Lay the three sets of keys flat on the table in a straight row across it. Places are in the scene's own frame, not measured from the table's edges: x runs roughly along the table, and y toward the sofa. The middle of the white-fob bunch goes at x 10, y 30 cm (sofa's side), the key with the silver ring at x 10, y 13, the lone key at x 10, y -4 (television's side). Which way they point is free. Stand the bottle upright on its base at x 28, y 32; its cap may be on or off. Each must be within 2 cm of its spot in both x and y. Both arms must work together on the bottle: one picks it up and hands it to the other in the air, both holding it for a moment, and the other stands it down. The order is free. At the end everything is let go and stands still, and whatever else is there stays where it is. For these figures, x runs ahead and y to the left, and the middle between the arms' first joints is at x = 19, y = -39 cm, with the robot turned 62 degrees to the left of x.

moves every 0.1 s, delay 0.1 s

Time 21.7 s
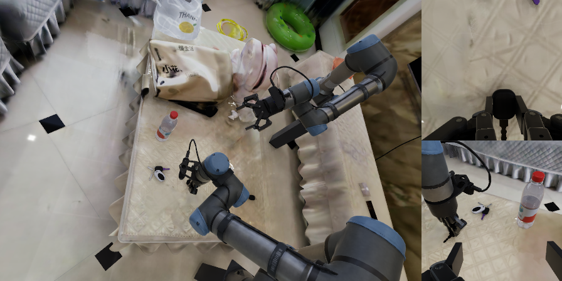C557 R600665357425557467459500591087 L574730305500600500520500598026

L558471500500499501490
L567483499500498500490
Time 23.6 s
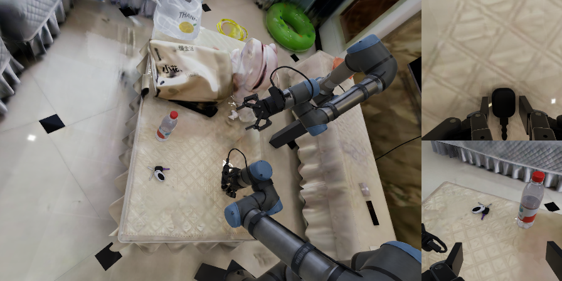C557 R600665357425557467459500591087 L619735305500600500517500599047

L520461496500499501540
L537462492500499501529
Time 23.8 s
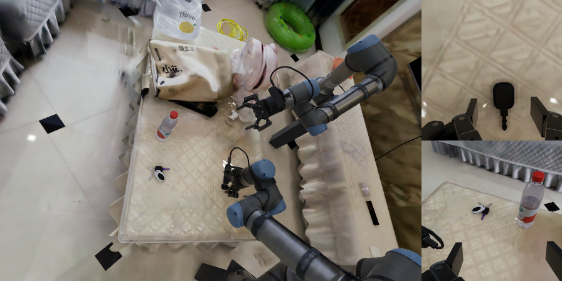C557 R600665357425557467459500591087 L620729304500600500516500599071

L559477485500499501517
L566491483500499500505
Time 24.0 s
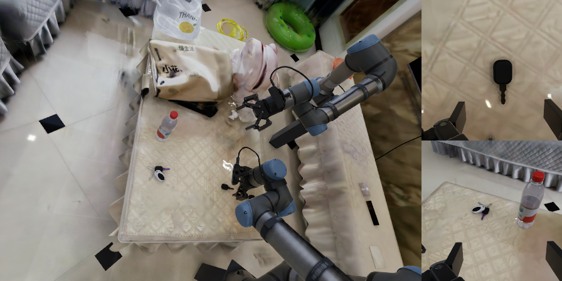C557 R600665357425557467459500591087 L629722302500600500516500599087

L568509482
L561515484
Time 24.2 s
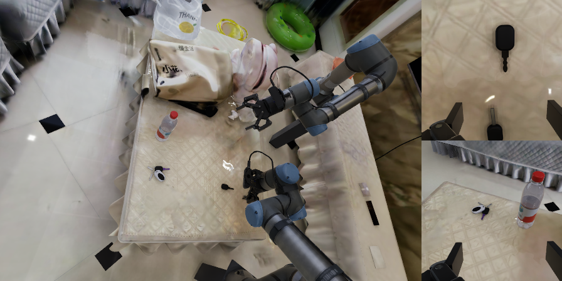C557 R600665357425557467459500591087 L642723299500600500515500599087

L545526488
L532531491
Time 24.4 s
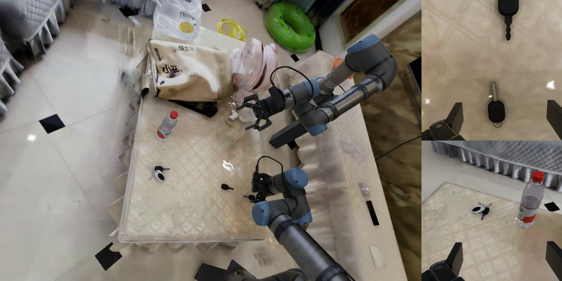C557 R600665357425557467459500591087 L652727297500600500515500599087

L514531496
L507526497
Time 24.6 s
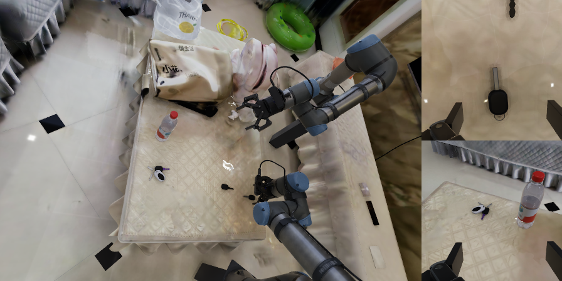C557 R600665357425557467459500591087 L655733296500600500515500599087

L501514499
L501506499
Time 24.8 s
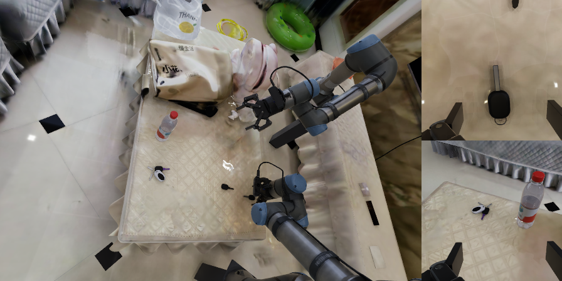C557 R600665357425557467459500591087 L655736296500600500515501599087

hold
hold
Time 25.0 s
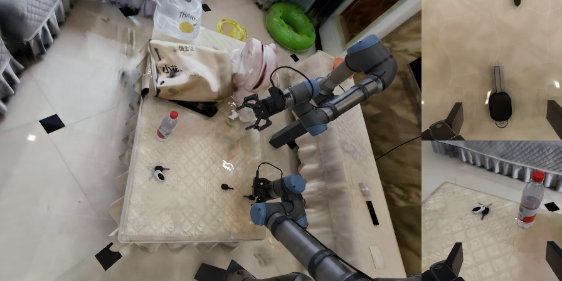C557 R600665357425557467459500591087 L655736296500600499515501599087

hold
L501502498501495500460
L502503496501490500460
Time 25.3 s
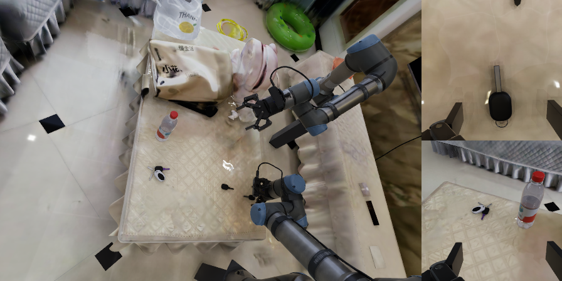C557 R600665357425557467459500591087 L656737295500600500512500599078

L502503496500491500460
L502501498500496500460
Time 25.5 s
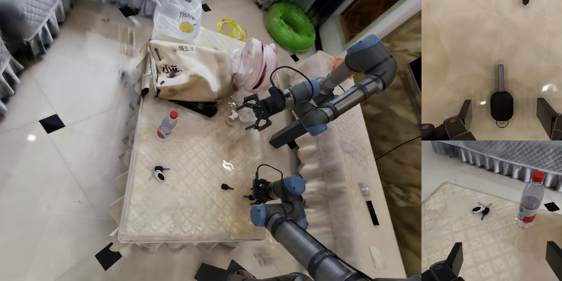C557 R600665357425557467459500591087 L656737295500600500506500600056

L501500499500500500460
L500500500500500500460
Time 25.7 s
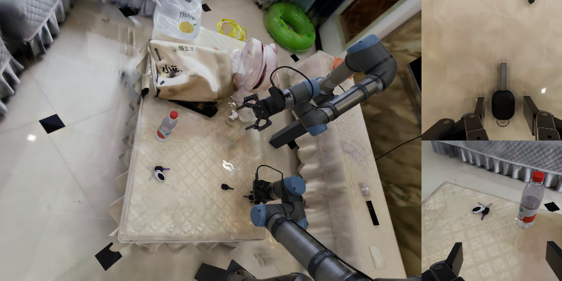C557 R600665357425557467459500591087 L656737295500600500506500600030

L500499499500500500470
L500499500500500500475
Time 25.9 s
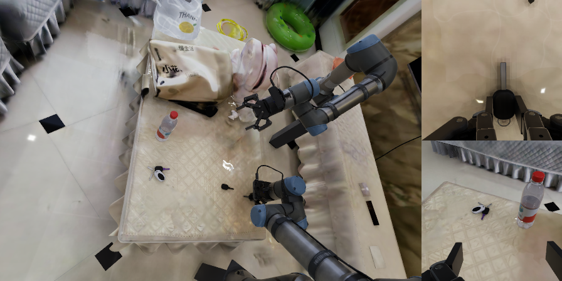C557 R600665357425557467459500591087 L656737295500600500506500600025

L498486500500500500475
L497473500500500500475
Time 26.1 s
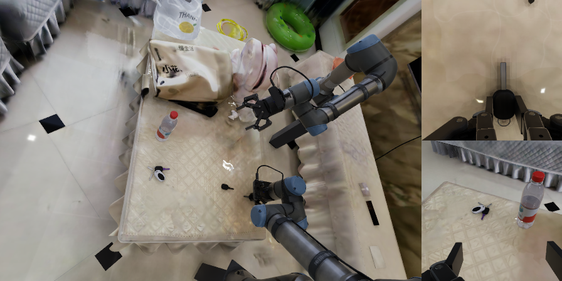C557 R600665357425557467459500591087 L656736294500600500506500600025

L479461504
L462460508
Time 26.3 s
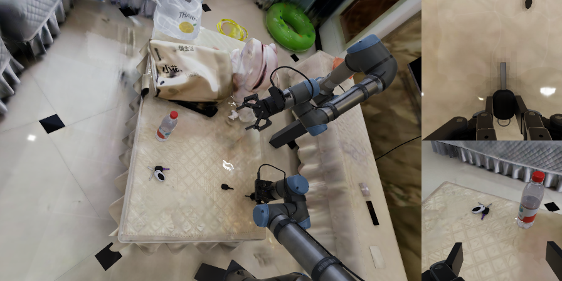C557 R600665357425557467459500591087 L655730295500600500506500600025

L440472512
L432484513
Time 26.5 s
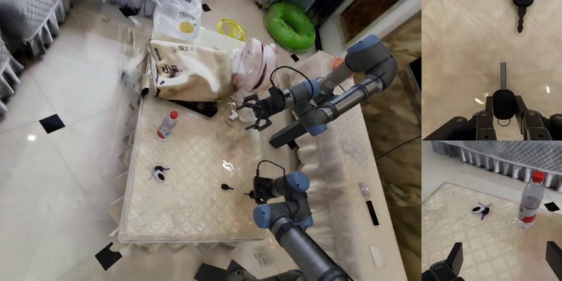C557 R600665357425557467459500591087 L641723297500600500506500600025

L425496514
L425497514
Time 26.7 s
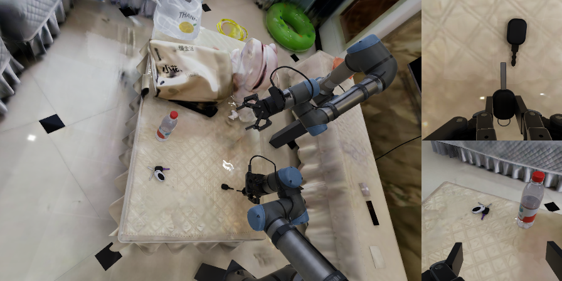C557 R600665357425557467459500591087 L631722299500600500506500600025

L425499514
L425499514
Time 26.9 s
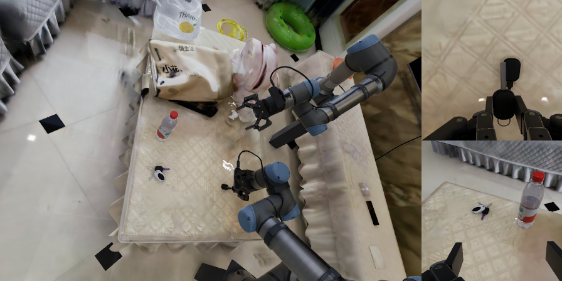C557 R600665357425557467459500591087 L618722302500600500506500600025

L425501514
L426502514
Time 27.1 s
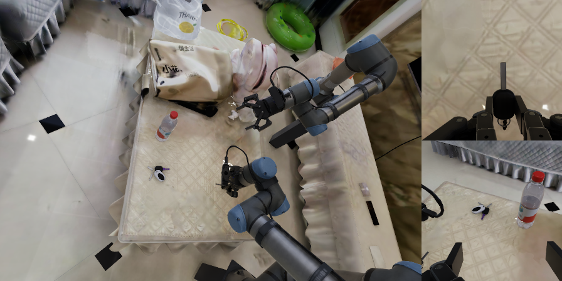C557 R600665357425557467459500591087 L604722304500600500506500600025

L435512512
L443521510
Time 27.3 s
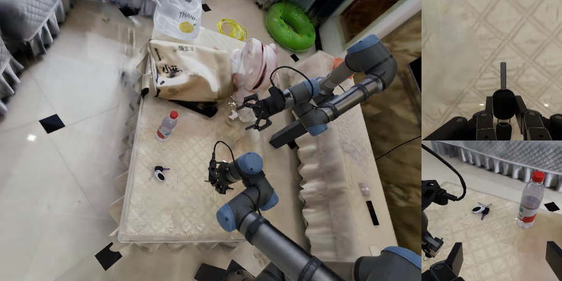C557 R600665357425557467459500591087 L591723307500600500506500600025

L464530506
L478532504
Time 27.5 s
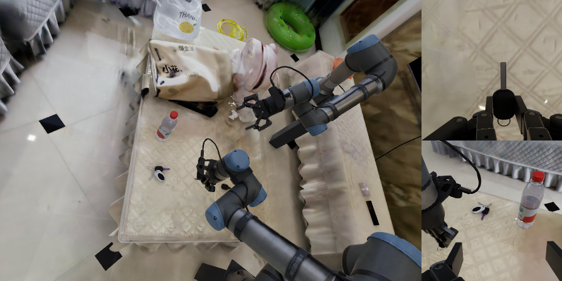C557 R600665357425557467459500591087 L583728308500600500506500600025

L493528502
L498523500
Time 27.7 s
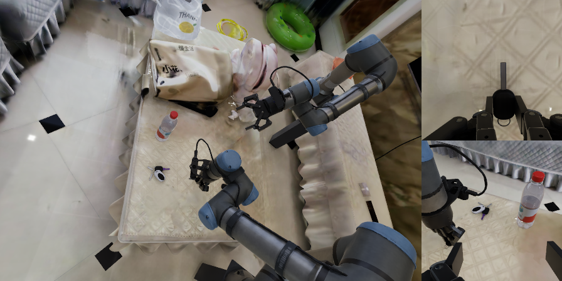C557 R600665357425557467459500591087 L582733309500600500506500600025

L500512499
L500505499
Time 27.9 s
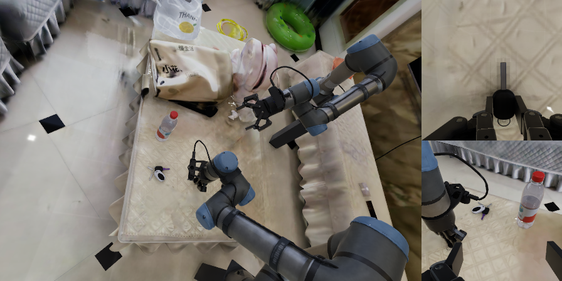C557 R600665357425557467459500591087 L582736309500600500506500600025

hold
hold
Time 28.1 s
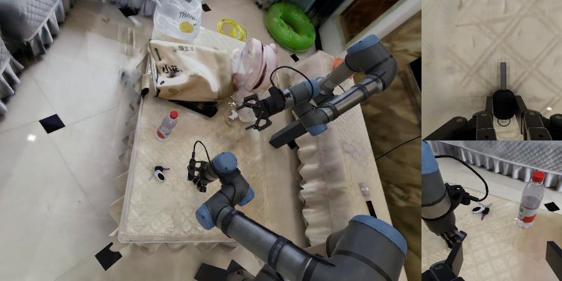C557 R600665357425557467459500591087 L582736309500600500506500600025

L500500499500500500528
L500499499500500500528
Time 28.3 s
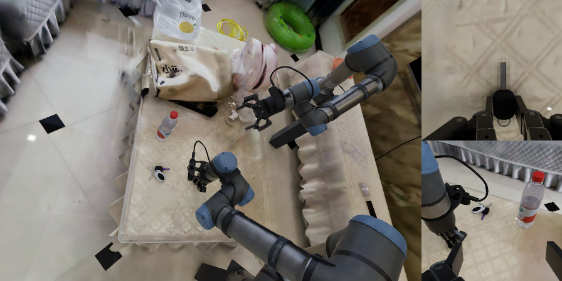C557 R600665357425557467459500591087 L582736309500600500506500600025

L500489499500500500528
L500479500500500500519
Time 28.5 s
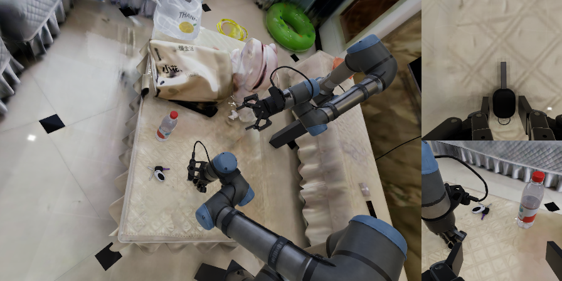C557 R600665357425557467459500591087 L582736308500600500506500600046

L499465501500500500507
L499459501
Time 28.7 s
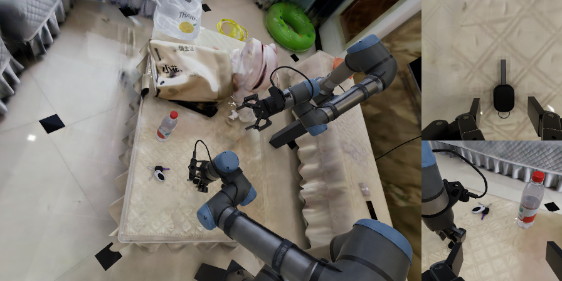C557 R600665357425557467459500591087 L582728308500600500506500600053

L499456501
L500459500
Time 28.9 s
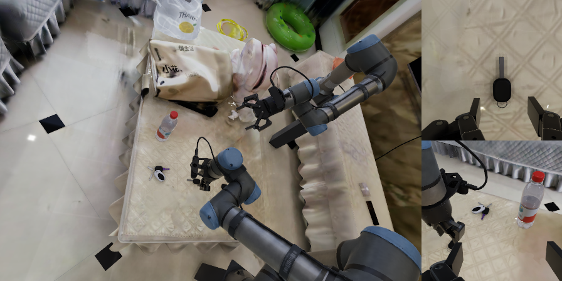C557 R600665357425557467459500591087 L582722308500600500506500600053

L500465500
L500470500
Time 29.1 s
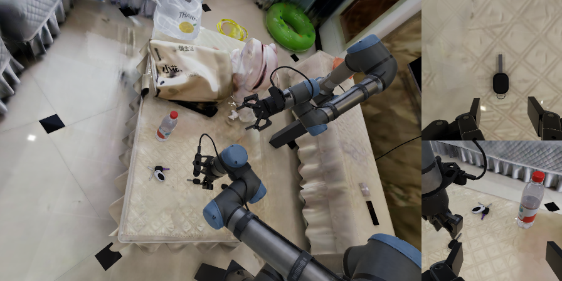C557 R600665357425557467459500591087 L582716308500600500506500600053

L499483501
L499493501
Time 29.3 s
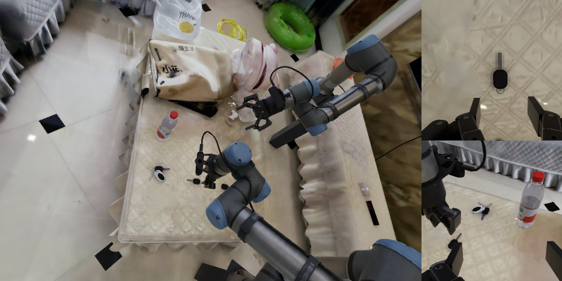C557 R600665357425557467459500591087 L582711308500600500506500600053

hold
hold
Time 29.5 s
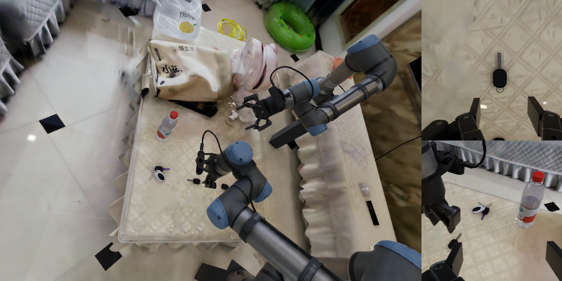C557 R600665357425557467459500591087 L582711308500600500506500600053

hold
hold
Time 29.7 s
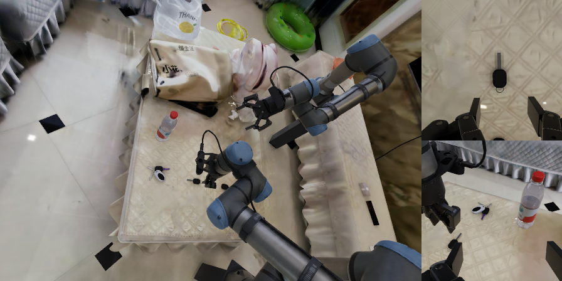C557 R600665357425557467459500591087 L582711308500600500506500600053

hold
hold
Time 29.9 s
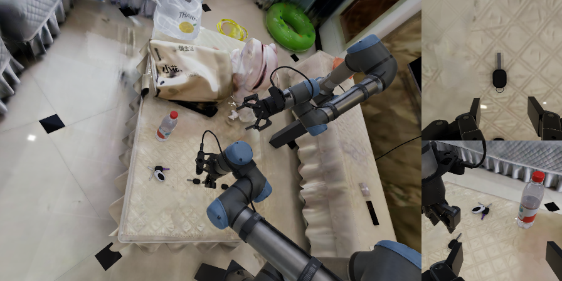C557 R600665357425557467459500591087 L582711308500600500506500600053

hold
hold
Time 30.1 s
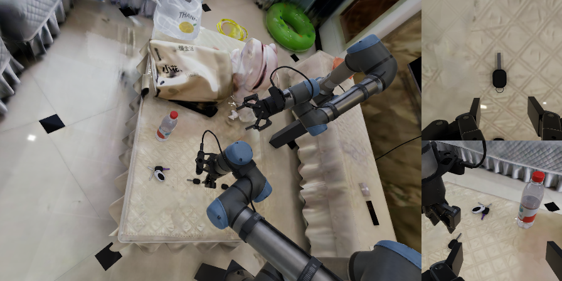C557 R600665357425557467459500591087 L582711308500600500506500600053

hold
hold
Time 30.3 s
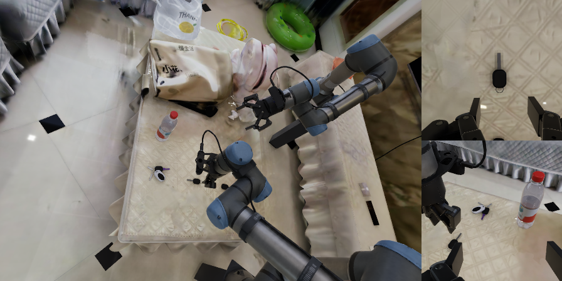C557 R600665357425557467459500591087 L582711308500600500506500600053

hold
hold
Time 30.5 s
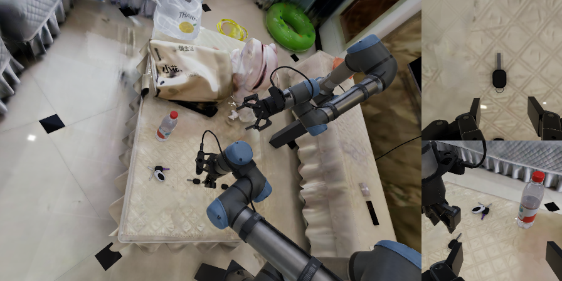C557 R600665357425557467459500591087 L582711308500600500506500600053

done
